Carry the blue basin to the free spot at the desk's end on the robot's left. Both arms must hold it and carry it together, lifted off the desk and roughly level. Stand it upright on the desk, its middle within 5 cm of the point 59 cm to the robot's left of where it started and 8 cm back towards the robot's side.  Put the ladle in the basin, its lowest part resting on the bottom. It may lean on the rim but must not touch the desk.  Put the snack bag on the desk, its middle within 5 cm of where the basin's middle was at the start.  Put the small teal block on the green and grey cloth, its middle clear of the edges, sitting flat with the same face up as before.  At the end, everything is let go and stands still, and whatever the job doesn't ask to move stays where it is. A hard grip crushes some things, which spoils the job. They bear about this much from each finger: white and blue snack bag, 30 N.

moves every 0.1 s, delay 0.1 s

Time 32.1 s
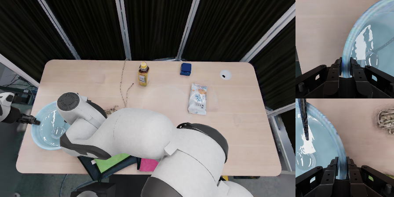C568 R417705295476597499597524495015e522588247 L359706298529596495595471495014e407571236

R482507511503503502490 L484500519504501504490
R483506510503503502490 L484500519504501504490
R483506510502503502490 L484500519504501504490
R483506510502503503490 L485500518504501503490
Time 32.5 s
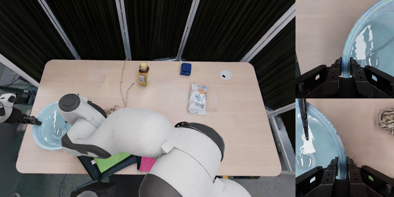C568 R417708296476597499597524495015e521590247 L359709298529596495596471495014e406572237

R483504510502503503490 L485498519504501503490
R483502510502503503490 L485497519504501503490
R483502509502503502490 L485497518503501503490
R484502509502503502490 L485497518503501504490
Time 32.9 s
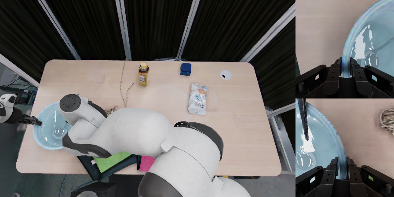C568 R417708296476597499597524495015e521591248 L359710298529596495595471494014e406572238

R484502509502503502490 L485497518503501504490
R484502509502503502490 L485497518503501504490
R485501508502503502490 L486497516503500503490
R488500505 L490497512
R493499501 L494497507
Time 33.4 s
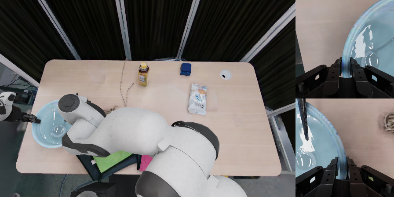C568 R414709298475597501597525494015e519592248 L356709301527596497596473493014e406573239

R497499499 L498497503
R499499497 L501498501
R500498497 L502498500
R501498497 L502498500
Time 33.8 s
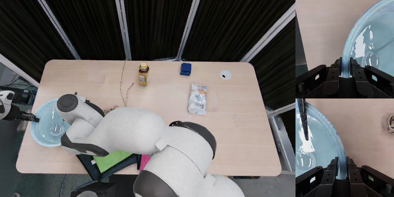C568 R413709299474597502596526493015e518593249 L354709302526597498596474492014e405574240

R501498497 L502498500
R501498497 L502498500
R501498498 L502498500
R501498498 L502498500
R501498498 L502498499
R501499498 L502498499
R501499498 L502498499
R501499498499499500533 L502498499500500500535
R501499498499499500533 L502498499500500500535
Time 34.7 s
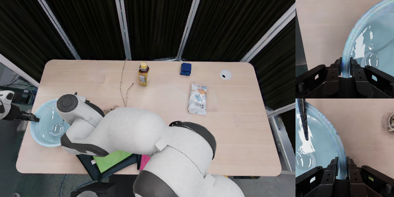C568 R412709299474597502596526493015e518593249 L354709303526597498596474493015e405573239

R502499498499499500533 L502498499500501500533
R505502501499500500525 L505503492498503498524
R508507504499501499516 L506511487497504498515
R508510505499501499508 L506515485496504497506
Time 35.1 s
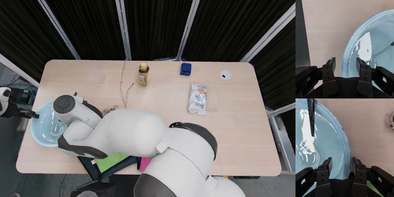C568 R411706297473596502596527494041e519592248 L353705306524597502597476495043e406572238

R507509505 L504513488496504498500
R503507504 L500509493497503499500
R499505503 L497505497
R497503501 L496502500
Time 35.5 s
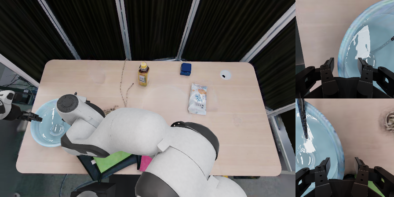C568 R414708298475597502596525493048e519592248 L356708303526597499596474494049e406573238

R496502501 L496500501
R496501501 L496499502
R495500501 L497499502
R498489501 L496489502
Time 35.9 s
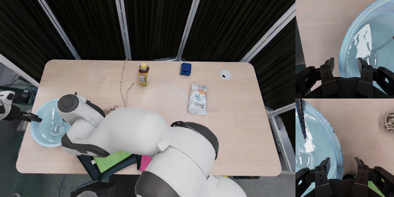C568 R414709298475597501597525493048e519592248 L355709302526597498596474493049e405573239

R501477501 L494480502
R506465500 L492468502
R512454498 L492459501
R523451498 L494453498
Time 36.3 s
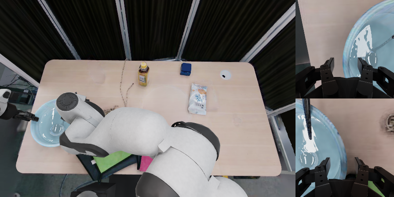C568 R413705299473596502596527493048e520591247 L352705303526596497596474492049e406573238

R532452498 L496450496
R544464499499505497500 L499450492
R552475500498511496500 L500451490
R557488500498513496500 L502452488
